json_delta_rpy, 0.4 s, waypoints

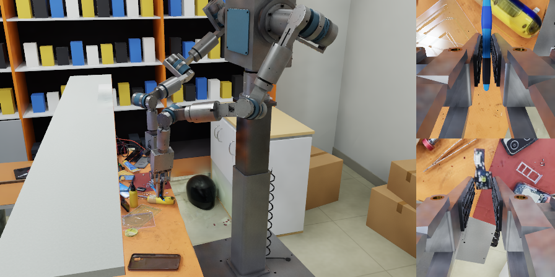R 430 -111 72, 0 0 -100, 24 -97 0, 19. L 457 75 88, 3 -25 -97, -99 -12 0, 9. Base. Camera 807 1512 863, -34 -87 -34, -93 37 0

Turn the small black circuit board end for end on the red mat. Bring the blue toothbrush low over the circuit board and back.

{"right": {"position": {"x": 16.2, "y": -85.8, "z": -9.0}, "rotation": {"roll": 0.0, "pitch": -0.1, "yaw": 27.2}, "grip": 0.05}, "left": {"position": {"x": 18.4, "y": 127.9, "z": -13.2}, "rotation": {"roll": 0.0, "pitch": 0.5, "yaw": 7.1}, "grip": 0.00}}
